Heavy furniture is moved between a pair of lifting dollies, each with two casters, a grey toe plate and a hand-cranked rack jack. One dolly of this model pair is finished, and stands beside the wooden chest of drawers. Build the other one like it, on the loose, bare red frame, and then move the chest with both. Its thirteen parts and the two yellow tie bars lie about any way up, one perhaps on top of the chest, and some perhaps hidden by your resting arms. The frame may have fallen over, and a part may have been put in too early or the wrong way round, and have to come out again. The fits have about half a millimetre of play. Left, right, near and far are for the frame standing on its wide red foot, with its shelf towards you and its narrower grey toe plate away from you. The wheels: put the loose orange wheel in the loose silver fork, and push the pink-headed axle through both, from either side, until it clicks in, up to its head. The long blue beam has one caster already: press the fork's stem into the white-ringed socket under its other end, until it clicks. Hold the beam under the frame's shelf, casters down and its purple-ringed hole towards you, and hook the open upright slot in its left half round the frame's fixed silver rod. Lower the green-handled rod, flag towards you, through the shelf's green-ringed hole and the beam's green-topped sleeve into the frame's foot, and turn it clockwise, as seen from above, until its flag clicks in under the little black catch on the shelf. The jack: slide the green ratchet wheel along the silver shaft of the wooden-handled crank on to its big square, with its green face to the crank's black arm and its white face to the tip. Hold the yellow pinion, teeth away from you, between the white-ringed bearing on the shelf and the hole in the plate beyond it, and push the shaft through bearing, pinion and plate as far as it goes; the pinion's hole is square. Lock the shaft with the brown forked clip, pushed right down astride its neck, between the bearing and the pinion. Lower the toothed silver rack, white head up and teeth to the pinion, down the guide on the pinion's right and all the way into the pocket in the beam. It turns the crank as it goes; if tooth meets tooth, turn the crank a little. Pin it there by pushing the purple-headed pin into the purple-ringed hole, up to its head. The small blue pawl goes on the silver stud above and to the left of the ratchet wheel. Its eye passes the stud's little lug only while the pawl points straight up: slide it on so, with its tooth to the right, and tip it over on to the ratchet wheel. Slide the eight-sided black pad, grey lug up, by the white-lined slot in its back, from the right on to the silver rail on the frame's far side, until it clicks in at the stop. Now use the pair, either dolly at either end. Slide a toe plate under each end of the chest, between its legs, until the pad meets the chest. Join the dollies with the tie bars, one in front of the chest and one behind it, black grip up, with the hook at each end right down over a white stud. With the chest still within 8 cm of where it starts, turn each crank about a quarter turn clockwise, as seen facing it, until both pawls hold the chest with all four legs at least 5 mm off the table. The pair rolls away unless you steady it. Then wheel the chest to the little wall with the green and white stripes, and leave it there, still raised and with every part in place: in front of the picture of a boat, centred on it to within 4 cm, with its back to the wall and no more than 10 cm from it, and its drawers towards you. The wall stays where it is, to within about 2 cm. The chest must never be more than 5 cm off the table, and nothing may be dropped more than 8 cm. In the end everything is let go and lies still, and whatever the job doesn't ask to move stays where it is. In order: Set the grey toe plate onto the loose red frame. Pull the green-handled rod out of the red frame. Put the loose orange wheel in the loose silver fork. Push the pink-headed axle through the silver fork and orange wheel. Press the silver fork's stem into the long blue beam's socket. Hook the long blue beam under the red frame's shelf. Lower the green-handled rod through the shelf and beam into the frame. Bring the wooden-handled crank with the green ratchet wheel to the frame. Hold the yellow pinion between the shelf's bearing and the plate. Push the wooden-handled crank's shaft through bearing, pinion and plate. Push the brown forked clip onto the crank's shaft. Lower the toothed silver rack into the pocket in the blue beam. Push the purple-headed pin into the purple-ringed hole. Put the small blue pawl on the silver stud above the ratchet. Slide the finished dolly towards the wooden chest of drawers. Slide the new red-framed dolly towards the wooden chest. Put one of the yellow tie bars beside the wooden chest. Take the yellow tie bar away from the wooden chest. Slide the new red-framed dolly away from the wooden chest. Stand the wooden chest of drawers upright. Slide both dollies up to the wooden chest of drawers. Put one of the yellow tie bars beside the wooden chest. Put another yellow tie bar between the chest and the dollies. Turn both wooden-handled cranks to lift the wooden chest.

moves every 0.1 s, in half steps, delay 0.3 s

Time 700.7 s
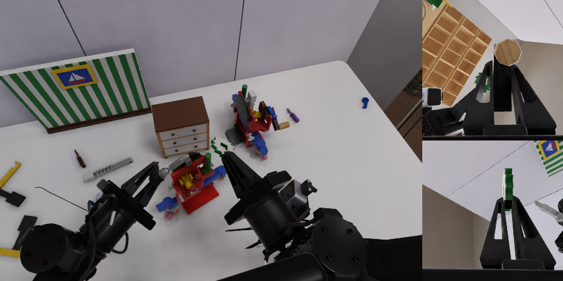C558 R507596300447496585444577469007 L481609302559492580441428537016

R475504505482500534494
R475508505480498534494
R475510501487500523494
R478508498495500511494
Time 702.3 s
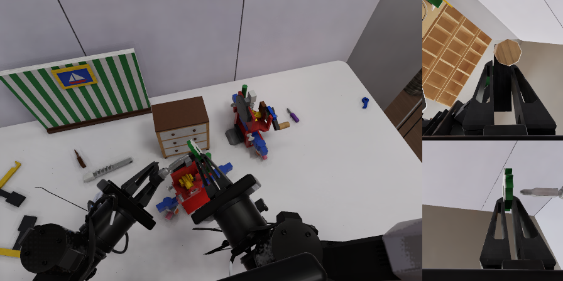C558 R497598300448495585421540454007 L481609302559492580441428537016

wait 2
R498502499
R497506497501502502494
R493506496
R488508492501500502494
R486510492
R486510492
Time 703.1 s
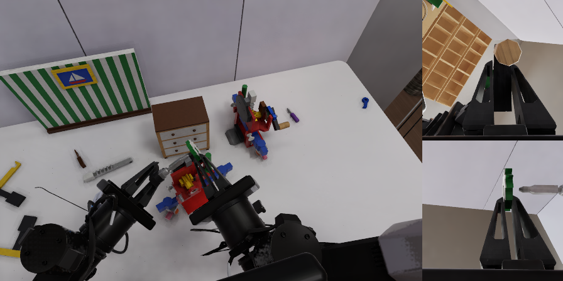C558 R496598300449493586419537455007 L481609302559492580441428537016

R489508495
R489506495
R489504495
R489506495
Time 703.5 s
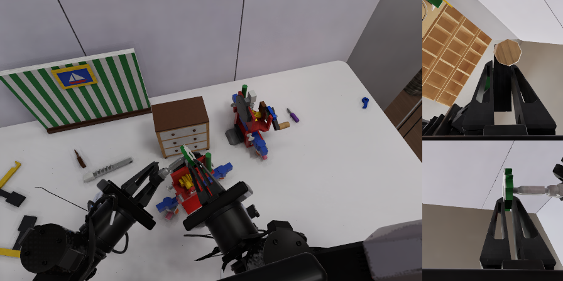C558 R494600298449493585419537454007 L481609302559492580441428537016

R489506495
R489506495
R491504495
R489506495
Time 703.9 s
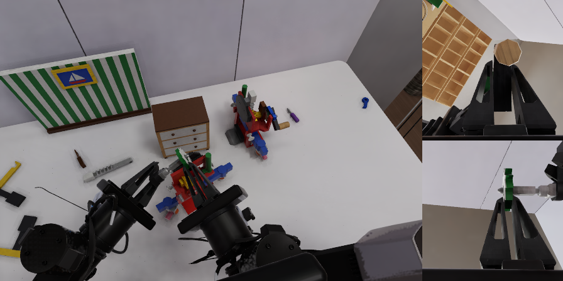C558 R492600297449493585419537455007 L481609302559492580441428537016

R489506495
R489506495
R489506495
R489504495
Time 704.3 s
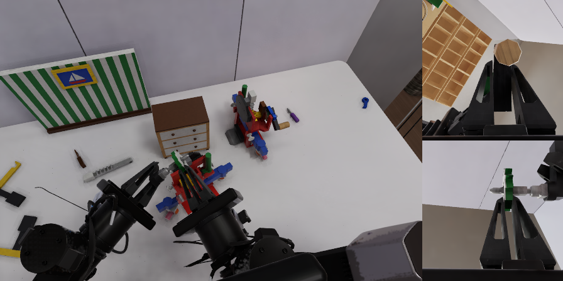C558 R490601296449493585419537455007 L481609302559492580441428537016

R491504495
R489504495
R488506492
R489506495
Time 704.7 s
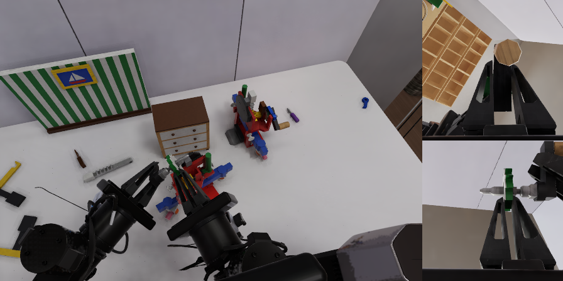C558 R488602296449493585419537455007 L481609302559492580441428537016

R495504496
hold
hold
hold
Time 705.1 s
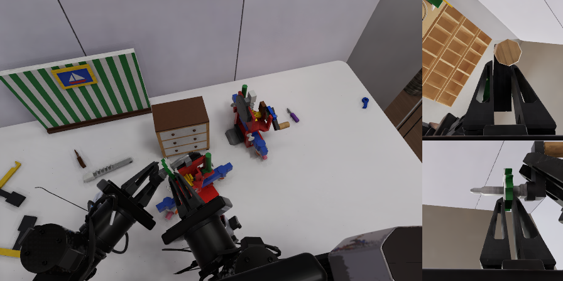C558 R487603295449493585419538454007 L481609302559492580441428537016

R496500499
R491500495
R487504494
R486506492
R489506495
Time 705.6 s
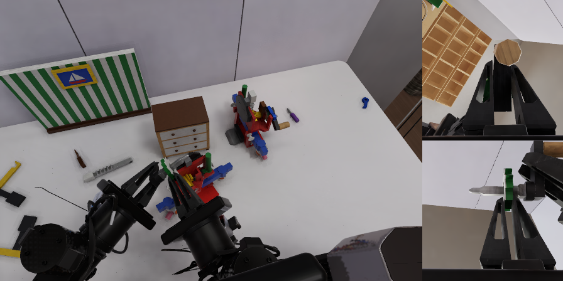C558 R486603294449493586419537455007 L481609302559492580441428537016

R489506495
R489506495
R489506495
R494504498
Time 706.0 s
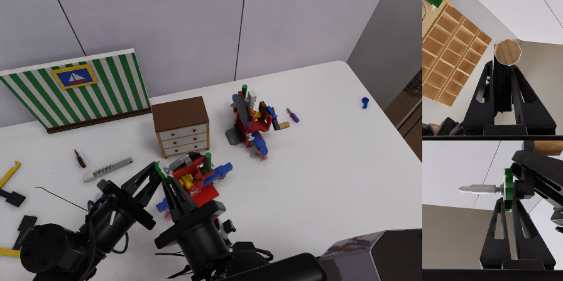C558 R484604293449493585419537455007 L481609302559492580441428537016

R496504499
R497504497
R497504497
R496504499
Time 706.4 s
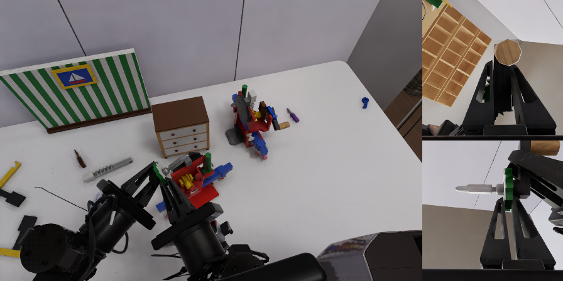C558 R483604293450493586418537455007 L481609302559492580441428537016

R497504497
R497502497
R500500500
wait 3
R500498500500500500514
R500498500499500502510
R500498500499500502507
R503500503
R503500503
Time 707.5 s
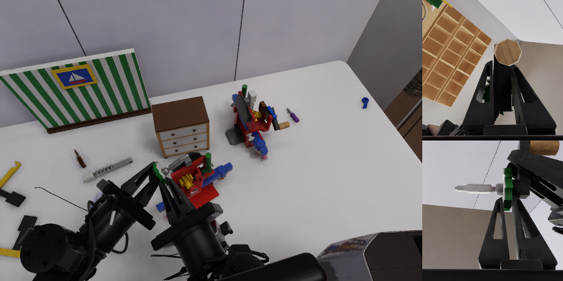C558 R483604292448492585419537454017 L481609302559492580441428537016

R503500503
R512500487
R521500471
R534480468506498493522
R547456476512494489522
R547446489508496494513
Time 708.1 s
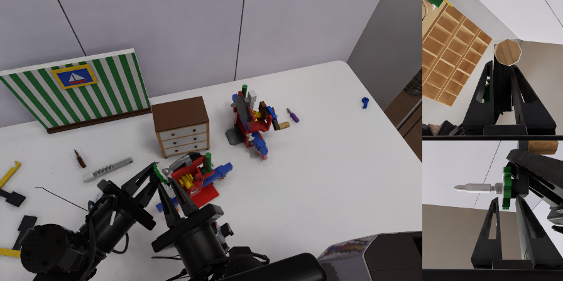C558 R484605290449493586419537455016 L481609302560492580441428537016

R550438500511494493500
R552438509517494484500
R552440513517494484500
R554444516518494482500 L482490497507492506490
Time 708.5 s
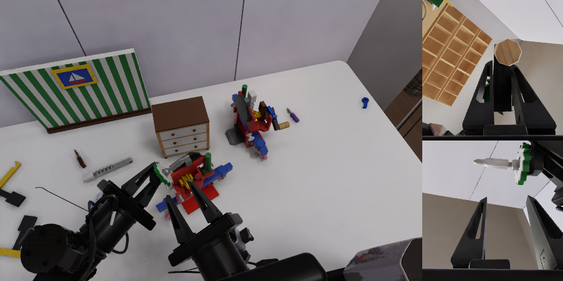C558 R491598287446491584424548456038 L481609302560492580441428537016

R556450516521492477500 L464482494513486512490
R552460515524492476500 L446470484520482518490
R548468514524492476500 L435464481523478521490
R536484511523492471500 L432462476523478521490
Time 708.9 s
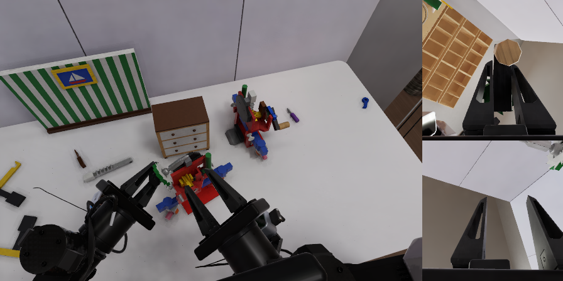C558 R499589288439490578437567460038 L479608301557491582443424532016

R529492509523492471500 L435462472524478524490
R521498506521492471500 L438466469522476525490
R517506507521492471500 L441468468522476525490
R510512507521492471500 L444472465522478525490
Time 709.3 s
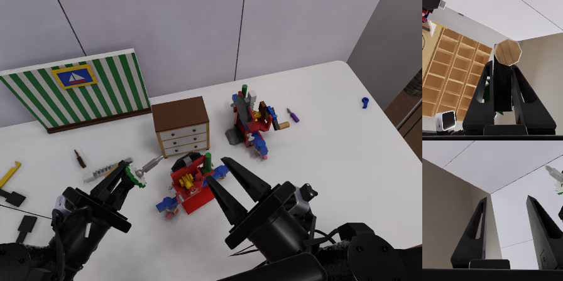C558 R505586290431490572455584469038 L467602298547487587454412511016

R507514506521492471500 L444474463521476527490
R500522506520492468500 L449478462519476527490
R498526506518492468500 L453478461517476526490
R494530507518492466500 L455482462517476528490
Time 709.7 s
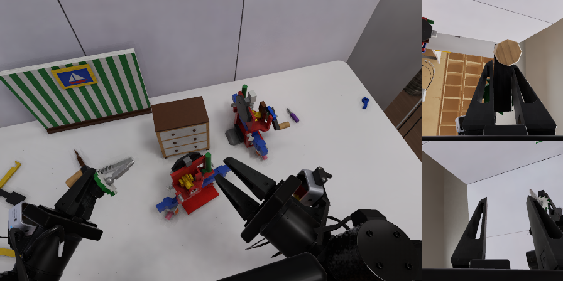C558 R505589290425495566477595481038 L456597292535482592472404492016

R491532508518492466500 L458484460517478528490
R488534511517492465500 L460486459514476529490
R486536511517492465500 L462488460514476529490
R486538511517492465500 L465488456514478529490
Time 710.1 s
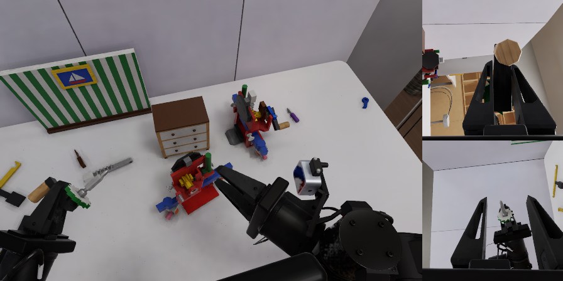C558 R504596291421506561503600494038 L448594286525477594495403478016

R484542512515492465500 L466492459514476529490
R483542514515492465500 L468492459512476531490
R483542516515492465500 L470496460510476530490
R483542516515492465500 L471494458510476530490
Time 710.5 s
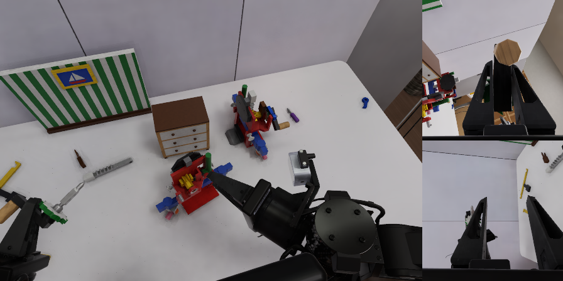C558 R502603292420519557527596506038 L441592279514473595520407471016

R482542518513492462500 L475498459510476530490
R482542518513492462500 L476498462510476530490
R484540520513492464500 L480502463507478531490
R486538521513490464500 L482502463505476531490
